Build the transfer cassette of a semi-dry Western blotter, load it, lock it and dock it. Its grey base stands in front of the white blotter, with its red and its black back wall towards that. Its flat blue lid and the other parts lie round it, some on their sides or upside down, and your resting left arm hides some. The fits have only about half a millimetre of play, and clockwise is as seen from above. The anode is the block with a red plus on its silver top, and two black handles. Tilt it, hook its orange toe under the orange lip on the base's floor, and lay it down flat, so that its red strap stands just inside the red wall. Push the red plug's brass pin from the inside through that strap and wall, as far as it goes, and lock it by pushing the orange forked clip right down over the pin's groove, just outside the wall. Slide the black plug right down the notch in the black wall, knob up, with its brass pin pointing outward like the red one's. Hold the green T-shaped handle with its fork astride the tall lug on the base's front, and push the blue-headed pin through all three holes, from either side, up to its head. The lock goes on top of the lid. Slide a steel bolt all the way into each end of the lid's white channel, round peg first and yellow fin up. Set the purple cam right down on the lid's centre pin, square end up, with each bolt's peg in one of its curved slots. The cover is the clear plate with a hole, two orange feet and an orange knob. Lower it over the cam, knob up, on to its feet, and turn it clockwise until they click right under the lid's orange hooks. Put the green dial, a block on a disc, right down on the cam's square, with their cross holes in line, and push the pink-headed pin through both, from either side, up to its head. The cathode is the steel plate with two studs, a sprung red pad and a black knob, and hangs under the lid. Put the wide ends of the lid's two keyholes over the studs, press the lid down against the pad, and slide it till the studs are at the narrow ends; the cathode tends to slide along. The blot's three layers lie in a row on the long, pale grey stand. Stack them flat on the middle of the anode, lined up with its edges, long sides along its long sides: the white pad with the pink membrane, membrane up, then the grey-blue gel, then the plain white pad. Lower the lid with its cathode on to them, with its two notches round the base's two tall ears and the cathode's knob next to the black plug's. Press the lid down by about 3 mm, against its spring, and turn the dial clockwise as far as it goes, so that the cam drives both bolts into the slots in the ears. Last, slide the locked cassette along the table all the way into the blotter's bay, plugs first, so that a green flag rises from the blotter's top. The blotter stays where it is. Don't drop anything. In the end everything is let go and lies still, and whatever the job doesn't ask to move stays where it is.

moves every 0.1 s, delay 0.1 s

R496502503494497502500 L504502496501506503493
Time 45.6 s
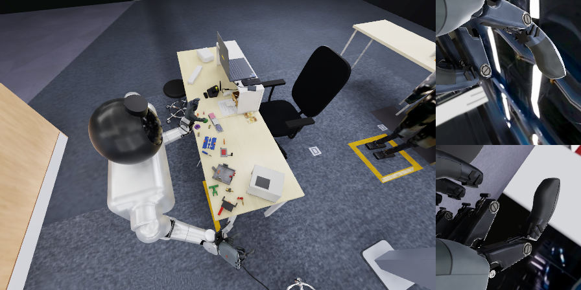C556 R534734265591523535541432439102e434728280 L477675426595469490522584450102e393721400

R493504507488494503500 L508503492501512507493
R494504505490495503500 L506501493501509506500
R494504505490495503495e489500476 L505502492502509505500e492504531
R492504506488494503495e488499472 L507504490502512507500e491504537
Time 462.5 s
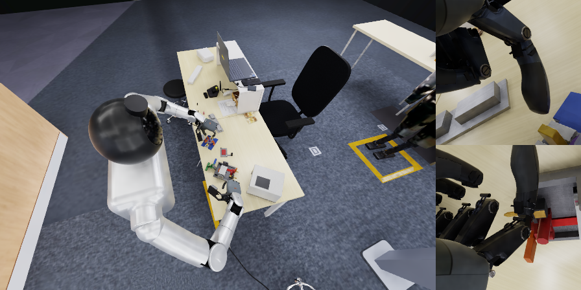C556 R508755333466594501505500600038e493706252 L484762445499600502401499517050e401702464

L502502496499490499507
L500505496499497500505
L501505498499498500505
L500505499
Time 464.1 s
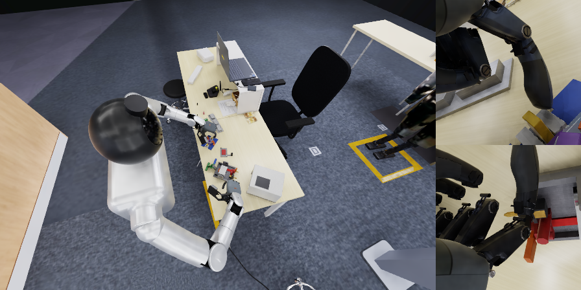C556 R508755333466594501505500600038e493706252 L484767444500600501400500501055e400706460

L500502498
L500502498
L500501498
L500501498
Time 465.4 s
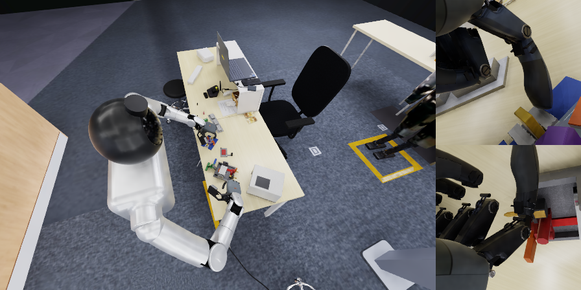C556 R508755333466594501505500600038e493706252 L484768443500600500400500502055e400706459

L500499499500500500460
L500500500500500500466
L500500500500500500481
L500500500500500500481
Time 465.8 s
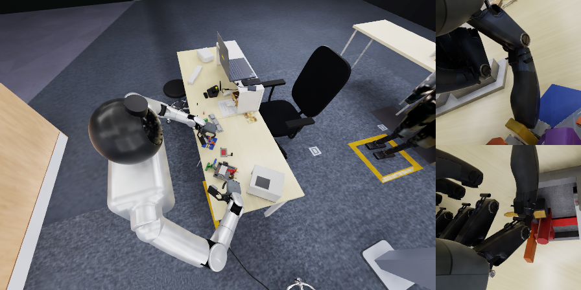C556 R508755333466594501505500600038e493706252 L484767443500600500400500502025e400707459

L500500500500500500481
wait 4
L498500500500493500490
L496500500500486500490
L497500498499491500490
L497500498499492500490
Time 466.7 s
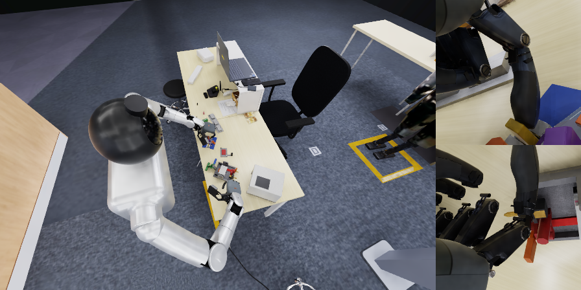C556 R508755333466594501505500600038e493706252 L484768443500600501400500491025e398708457

L497500499500488500490
L497500498499490500490
L497500498499490500490
L497500499500488500490
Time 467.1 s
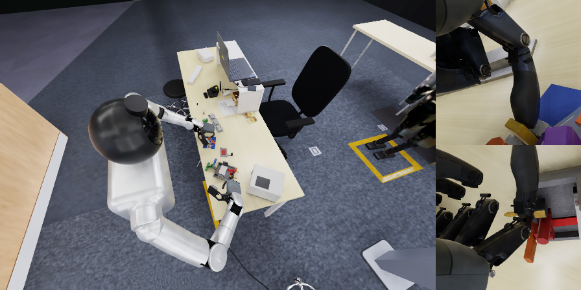C556 R508755333466594501505500600038e493706252 L483768443499600501403500476025e396710454

L497500498499489499490
L497500497499489499490
L497500498499488500490e493513477
L498500497499489500490e493514474
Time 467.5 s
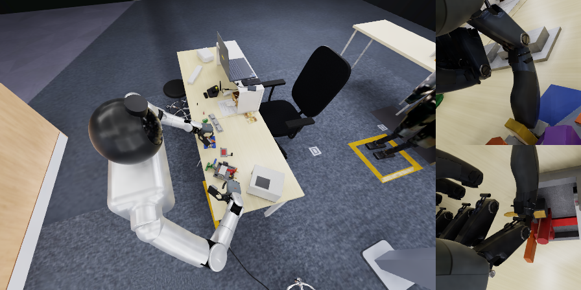C556 R508755333466594501505500600038e493706252 L481768443500600501408500460025e394713450

L498500496499489500490
L497500497499489500490
L497500498499489499490e496510474
L499500499500494499490e497508479
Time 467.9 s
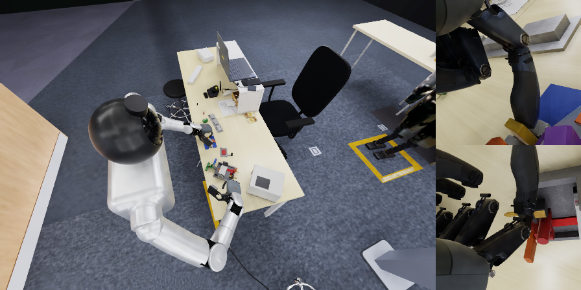C556 R508755333466594501505500600038e493706252 L480767442499600501416500446025e393717442

L500501497
hold
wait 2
L500500501500500500529
L500500500500500500529
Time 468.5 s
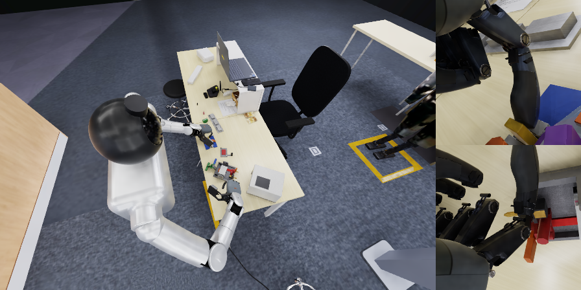C556 R508755333466594501505500600038e493706252 L480768442500600501418501443025e392719437

L500500500500500500518
L500500500500500500506
hold
hold
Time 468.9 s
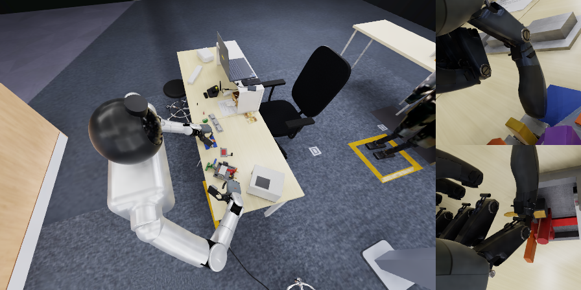C556 R508755333466594501505500600038e493706252 L480768442500600501418501443040e392719437

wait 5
L499488499
L499476498499501500500
L498472492494507499507
L495475486491512499507e490502494
L491481490490512501509e490503491
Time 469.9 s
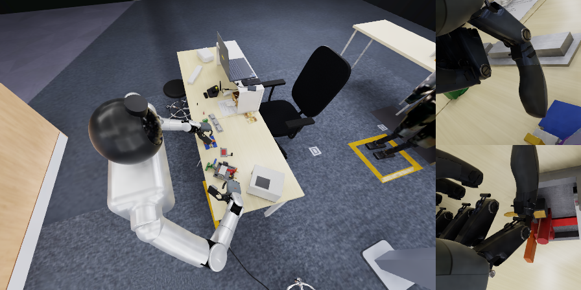C556 R508755333466594501505500600038e493706252 L479759439500600495414497450042e390718439

L489487491488509502508
L491493503490506503512
L493499512492504505511
L495501516493502506507e506499504
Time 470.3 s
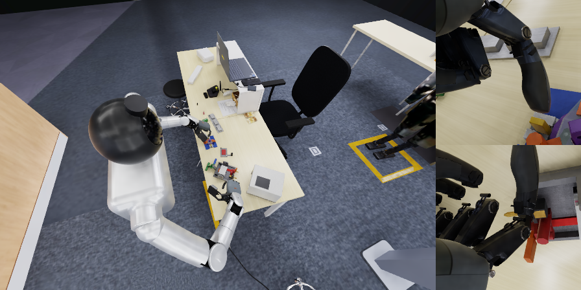C556 R508755333466594501505500600038e493706252 L475755437494598479408486462051e388718438

L497499515495500504508e506501499
L497498513496498503507
L496498513497499503506
L496499515497499503505
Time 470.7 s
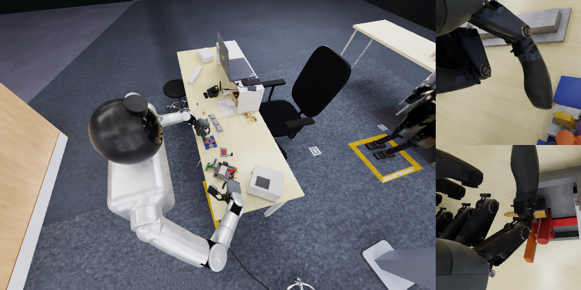C556 R508755333466594501505500600038e493706252 L473755442487595472410477464055e389718440

L496499515497498503500
L495498515497498503500
L497498511498499502500
L497498511499498502507
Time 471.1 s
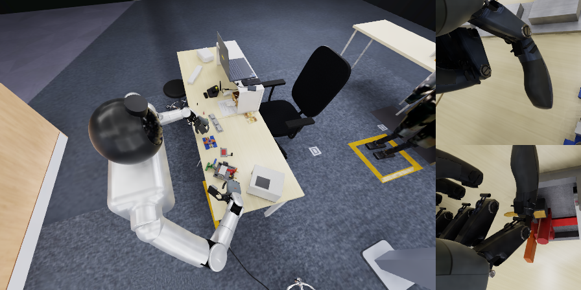C556 R508755333466594501505500600038e493706252 L470755448484593467411471463056e390717442

L496497512498497502507
L496497515498496502506
L496497516499497502505
L496497515499497503500
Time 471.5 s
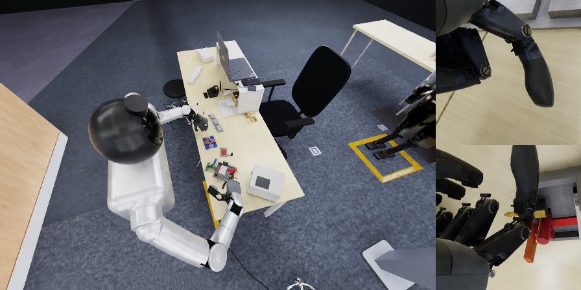C556 R508755333466594501505500600038e493706252 L468754452482591463414467461059e390716444

L496496515498497503500
L497496512498497501500
L498498513499497501507
L498499514499496502507
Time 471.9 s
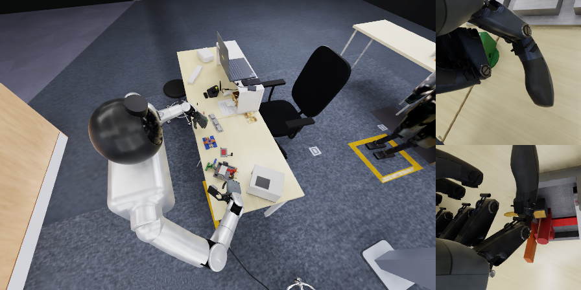C556 R508755333466594501505500600038e493706252 L467753457481590460416464459059e391715445

L499498516499496502506
L500497516499496501505
L500497516499496501500
L499498516499496502500e501493513
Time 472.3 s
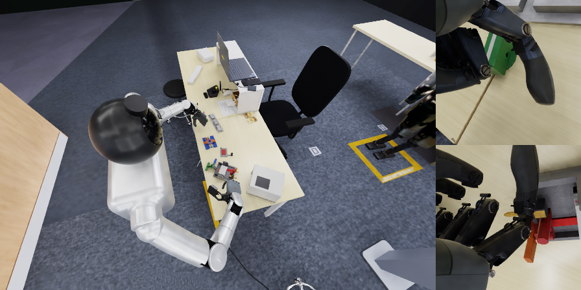C556 R508755333466594501505500600038e493706252 L466753463480588457420460455062e392714448

L499498513499497502500e499493513
L500498514500497501500
L501499514500496501500
L501498515499495501500
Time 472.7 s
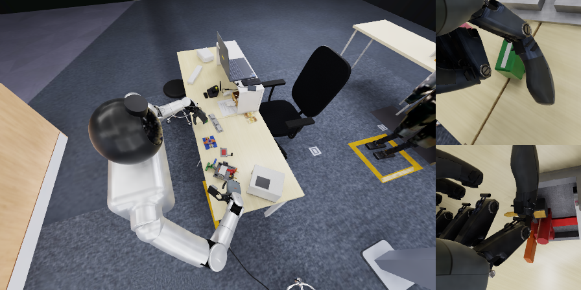C556 R508755333466594501505500600038e493706252 L465753468480587455424457452062e393712451

L501498516499496501500
L501498516499496501500
L501497515499496500500
L501497513500496500500e500493511
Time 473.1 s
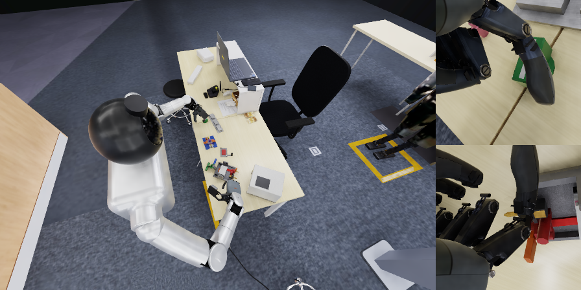C556 R508755333466594501505500600038e493706252 L465753474482586452428455448062e394711453

L501498508e498493510
L500499508500498501500
L501499509
L501498510500498500500
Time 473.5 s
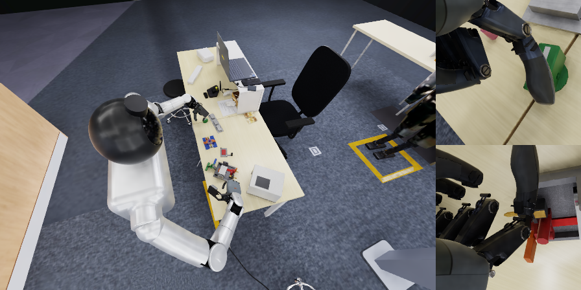C556 R508755333466594501505500600038e493706252 L465753478483585450430454445062e394709456

L501498509500497501500
L501498508
L502498507500498500500
L501498507
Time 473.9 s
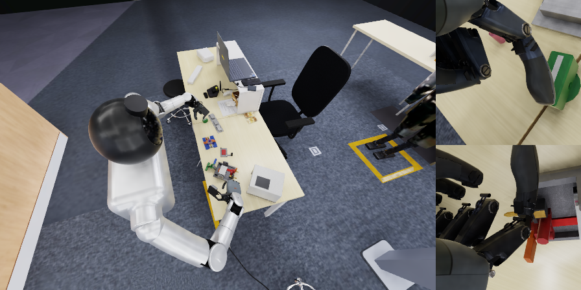C556 R508755333466594501505500600038e493706252 L465752481484585449432453444062e396708457

L501498507500498500500e498494508
L501498507e498494508
L500499506501499500500
L501499505500499500500
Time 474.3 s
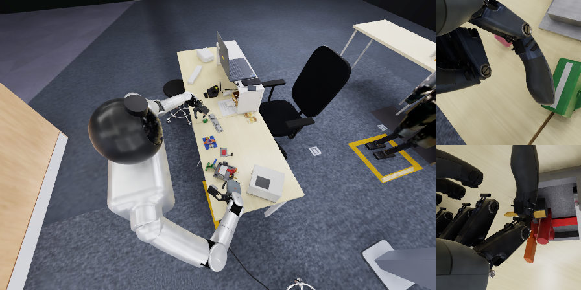C556 R508755333466594501505500600038e493706252 L465752483485584448433453442062e395707459

L501499504
L501498504500499500500
L501499504
L500499505500498500500
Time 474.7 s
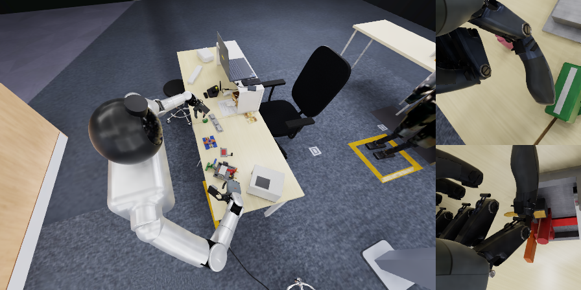C556 R508755333466594501505500600038e493706252 L465752484485584448434452442062e396706460

L501498505
L501498504
L501498504e499495506
L501499505500499500500e498495506
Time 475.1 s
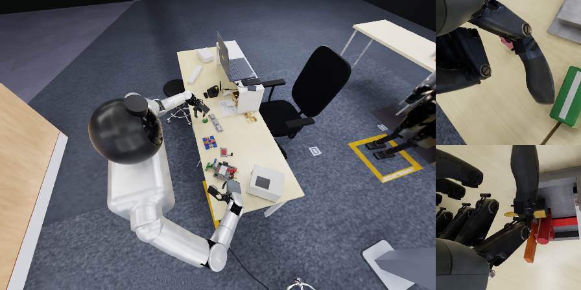C556 R508755333466594501505500600038e493706252 L465752485486584447435452441062e396706460

L500499505
L501498503500499500500
L502498502
L501499502
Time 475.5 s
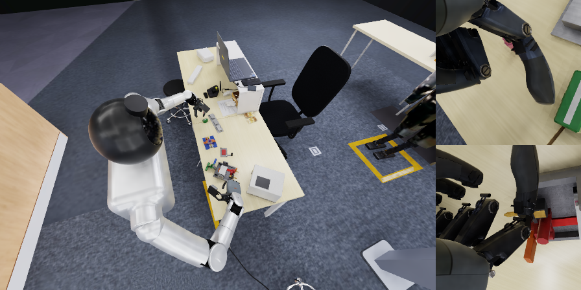C556 R508755333466594501505500600038e493706252 L465752487486584447436452440062e396705462

hold
hold
L504503502507503497500
L508507503513506494500
L507509501515508495500
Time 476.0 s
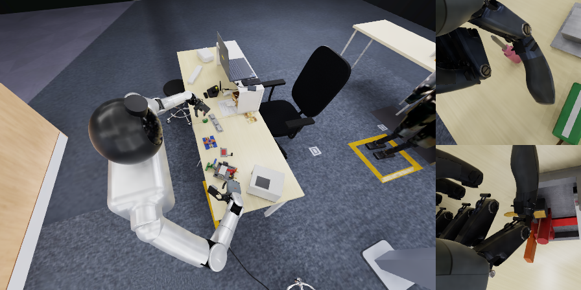C556 R508755333466594501505500600038e493706252 L467753488488588453433458439062e395705462

L506509502515508495500
L506509502514509494500
L505509502514508495500
L503506500508505497500
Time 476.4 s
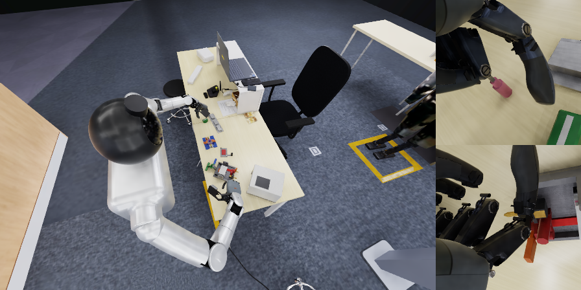C556 R508755333466594501505500600038e493706252 L470756489492597475423478440062e392705462

L503506499507505497500
L505506502511506496500
L503507501509505497500
L502507500506503498500
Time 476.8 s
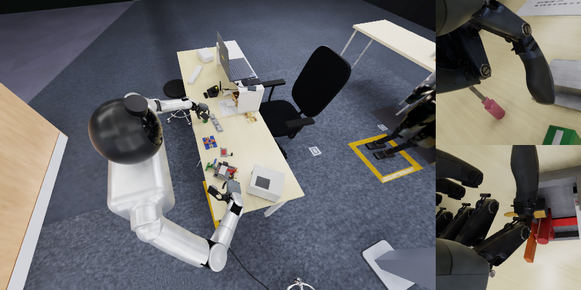C556 R508755333466594501505500600038e493706252 L472758490496599489418491444062e391705461

L501507500505503498500
L502508499505503498500
L502508499505503499500
L502507499503503499500
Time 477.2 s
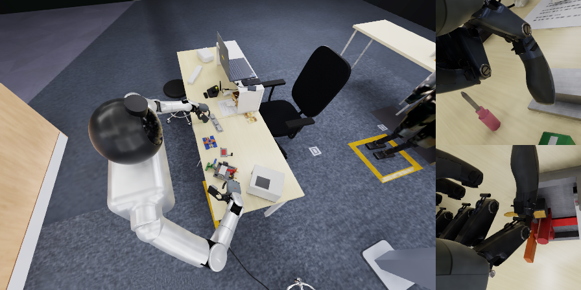C556 R508755333466594501505500600038e493706252 L473761491499600498415498447062e391705461

L502504499
L501503499
L501504499
L501504499
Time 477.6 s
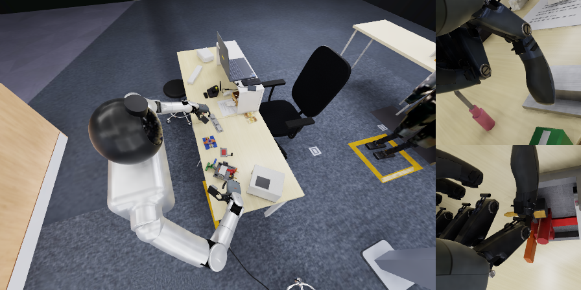C556 R508755333466594501505500600038e493706252 L473763491500600500414500448062e391706461

L501503498
L501503498
L501504499
L501504499
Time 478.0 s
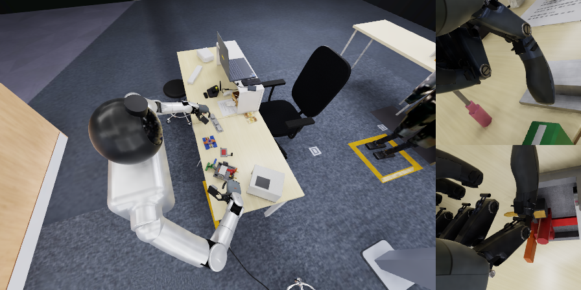C556 R508755333466594501505500600038e493706252 L473764491500600500414500448062e392706460

L501503499
L501503498
L501504499
L501504499
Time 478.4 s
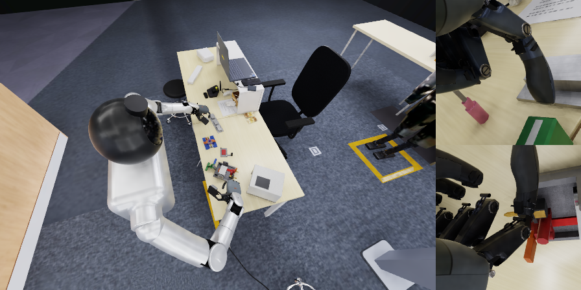C556 R508755333466594501505500600038e493706252 L473765491500600500414500448062e392706460

L501503499
L501503498
L501503498
L501501498
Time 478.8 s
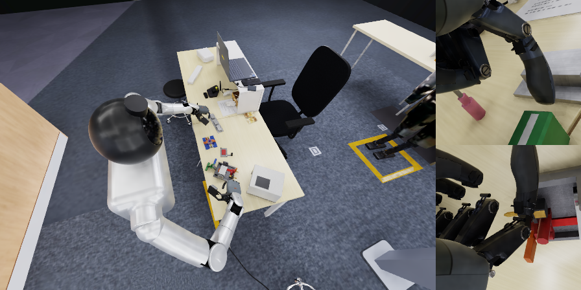C556 R508755333466594501505500600038e493706252 L473767491500600500414500448063e393707460

hold
hold
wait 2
L501500499501500500460
L501500499501500500460
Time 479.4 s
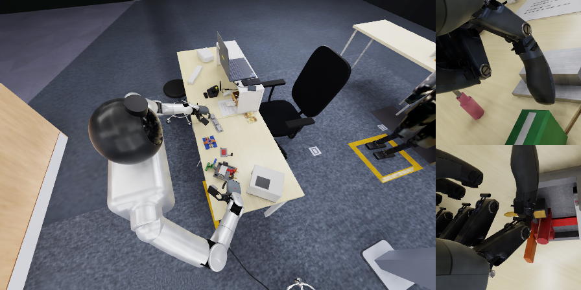C556 R508755333466594501505500600038e493706252 L473767490500600500414500448054e393707459

L500500500500500500460
L500500500500500500465
L500500500500500500465
L500500501500500500465
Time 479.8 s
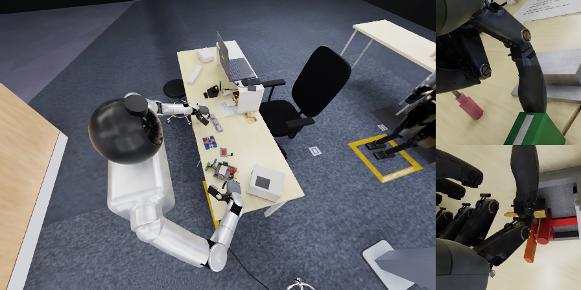C556 R508755333466594501505500600038e493706252 L473767490500600500414500448041e393706460

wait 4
L500487498500501500490
L500474496499502501490
L497472488498508505490
L496476480497514508490
L497478476496517508490
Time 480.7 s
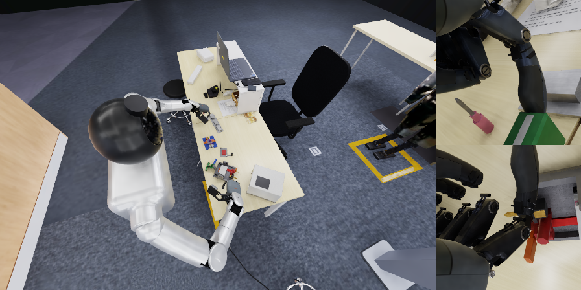C556 R508755333466594501505500600038e493706252 L473758486494600497410494456041e391704463

L498478476495517508490
L498478477496516508490
L499478477496516508490
L499478476496516508490
